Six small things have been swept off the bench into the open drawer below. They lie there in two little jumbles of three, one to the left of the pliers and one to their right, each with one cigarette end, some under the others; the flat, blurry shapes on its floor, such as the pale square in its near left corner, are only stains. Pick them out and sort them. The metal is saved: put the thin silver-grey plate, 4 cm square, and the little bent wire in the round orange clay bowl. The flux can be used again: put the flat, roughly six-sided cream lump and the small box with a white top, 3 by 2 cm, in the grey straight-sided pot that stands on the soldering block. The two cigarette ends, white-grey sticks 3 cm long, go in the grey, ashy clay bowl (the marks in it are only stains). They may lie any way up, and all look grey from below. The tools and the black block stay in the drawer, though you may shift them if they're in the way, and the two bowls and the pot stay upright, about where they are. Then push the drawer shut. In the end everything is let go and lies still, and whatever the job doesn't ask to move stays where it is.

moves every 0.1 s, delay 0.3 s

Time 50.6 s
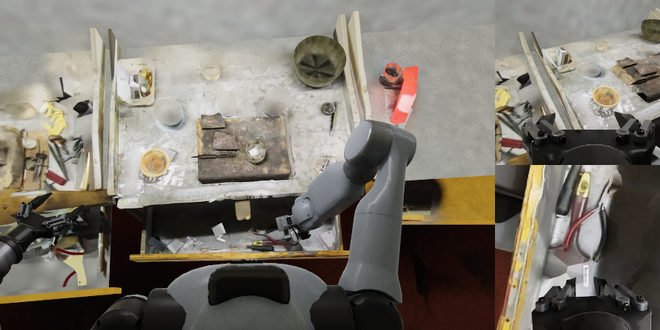C570 R546841308500600500474500597027e574681325 L387732313531560574593497463090e394698173

R498505500
R497503500
R496502501
R496502501
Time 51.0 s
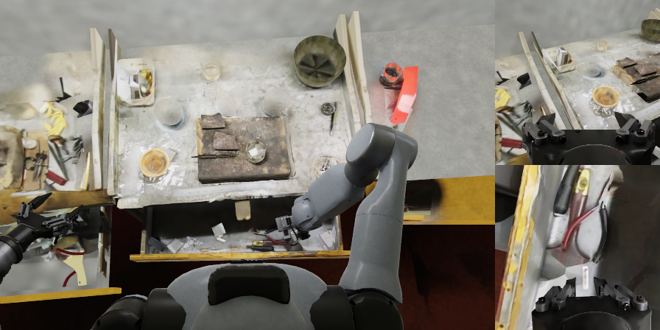C570 R546843309501600500474500597027e575684324 L387732313531560574593497463090e394698173

R496502501499500501473
R496502501499500501473e504503499
R498502497499500501483e505503499
R498501497500501501490
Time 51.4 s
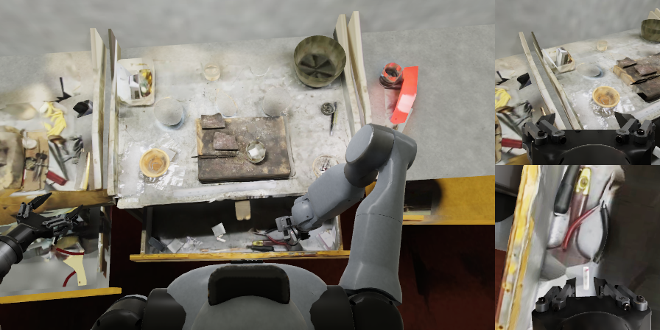C570 R546844309501600500474500597022e575685324 L387732313531560574593497463090e394698173

R498501497500500500490
R498501497499500500490
R498495497
R498489497
